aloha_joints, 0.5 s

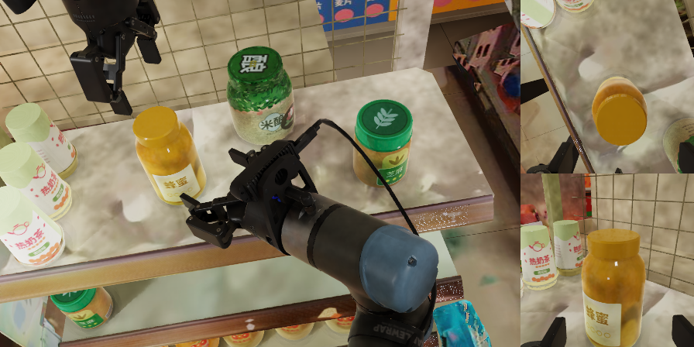R joints -25 -80 -139 22 69 6, 418 109 370, 71 66 -25, 68 -73 1, 88. L joints -83 -92 -63 -116 89 297, 481 169 489, 0 0 -100, 94 -35 0, 88. Camera -4 7 908, 61 5 -79, -9 -99 -13
[-1.453, -1.611, -1.104, -2.025, 1.554, 5.189, 1.00, -0.430, -1.394, -2.419, 0.379, 1.207, 0.105, 1.00]

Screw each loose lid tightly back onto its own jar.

done
